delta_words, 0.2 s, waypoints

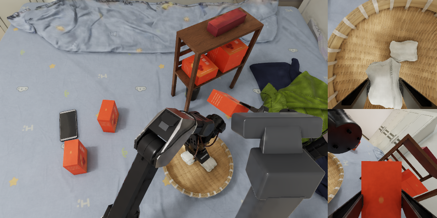R 287 644 403, -54 30 79, 41 -72 56, 49. L 129 800 293, -2 100 3, 61 4 -79, 44. Camera 876, 2 85 53, 100 -2 0

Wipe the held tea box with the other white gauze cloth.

R left 2 up 1 near 2 tipaway 0 close 43 L left 20 up 80 away 30 tipaway 4 ccw 2 tipright 16 close 44
